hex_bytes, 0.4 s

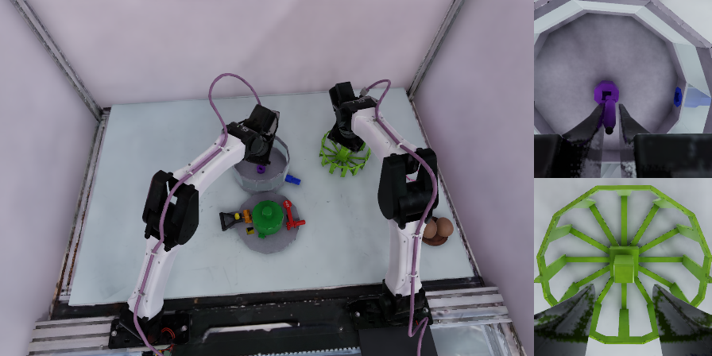R 235 843 594, 29 86 41, 81 0 -59, 49. L -28 857 549, 18 86 48, 94 -2 -33, 9. Camera 923, -1 87 49, 100 1 0

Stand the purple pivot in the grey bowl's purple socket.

80080080080080080065C7FF8047FD800800800FFF
